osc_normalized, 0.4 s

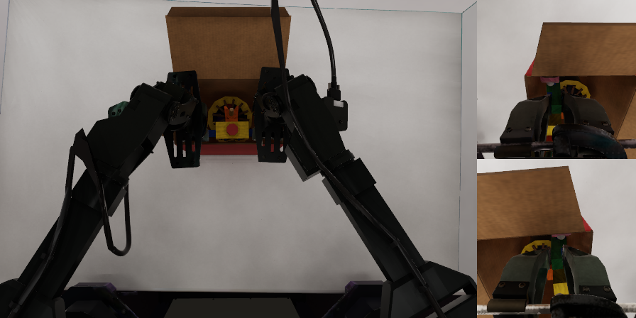R 401 -59 219, -1 8 -100, -100 6 2, 12. L 399 57 218, 3 -15 -99, 100 1 3, 12. Camera 298 -4 854, 7 -1 -100, -1 -100 1

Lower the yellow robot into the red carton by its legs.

[0.000, -0.004, -0.045, 0.002, -0.004, -0.002, 1.00, -0.003, 0.003, -0.042, -0.001, -0.001, 0.006, 1.00]
